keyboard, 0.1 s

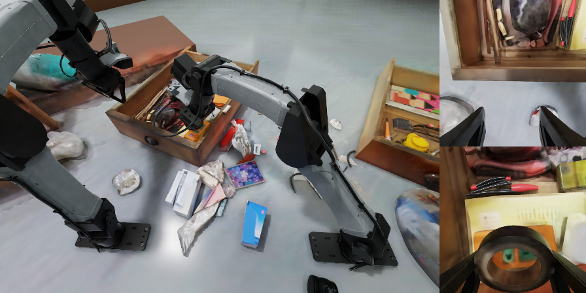R -108 448 451, -31 91 28, 59 -5 81, 64. L -330 328 446, 0 98 20, 89 9 -44, 51. Camera 557, -3 80 60, 100 4 0

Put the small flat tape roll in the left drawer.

R> f2 x4
